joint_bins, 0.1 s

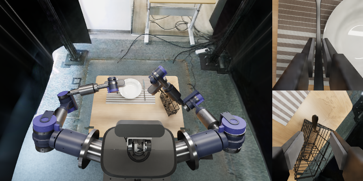R joints 146 -88 -122 -89 6 136 -2, 457 -183 206, 27 -31 -91, 60 -68 41, 40. L joints 38 70 -22 -90 -37 90 -83, 534 181 88, 31 0 -95, 9 -99 4, 11. Camera -130 15 1315, 46 0 -89, 1 -100 1

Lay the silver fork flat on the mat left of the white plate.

128 127 128 129 128 128 128 113 130 126 130 127 131 125 131 18
